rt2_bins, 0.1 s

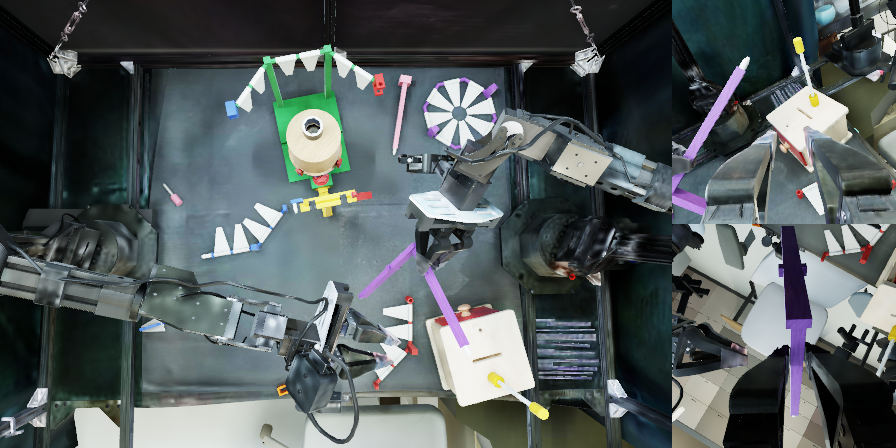R -33 -138 294, -72 33 -61, 5 -86 -52, 10. L -146 -76 315, -26 -94 -23, -90 32 -29, 21. Camera -20 6 857, 9 -2 -100, -1 -100 2

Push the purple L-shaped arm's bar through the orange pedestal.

0 128 127 128 124 132 126 255 133 129 127 132 125 129 165
